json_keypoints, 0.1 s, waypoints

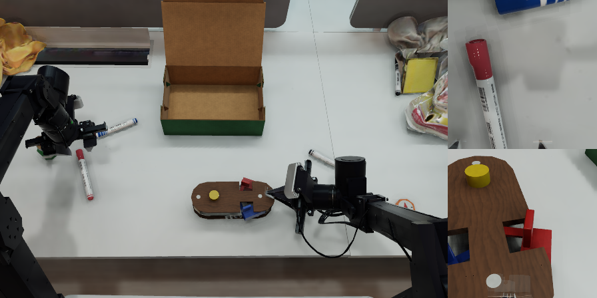R 292 -116 64, 20 90 -39, 98 -21 2, 0. L 383 329 85, 5 0 -100, 25 -97 1, 34. Camera -2 -2 848, 46 -1 -89, 1 -100 1
{"right": {"points": [267.9, -223.6, 110.6, 282.2, -113.7, 63.4, 301.8, -117.9, 63.9]}, "left": {"points": [376.9, 328.4, 205.0, 389.4, 302.4, 85.4, 376.0, 354.6, 84.8]}}

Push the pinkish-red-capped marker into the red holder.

{"right": {"points": [264.4, -224.4, 105.2, 278.4, -116.2, 54.3, 297.9, -120.7, 54.1]}, "left": {"points": [382.0, 341.3, 198.2, 392.6, 315.6, 78.4, 375.0, 366.6, 78.0]}}
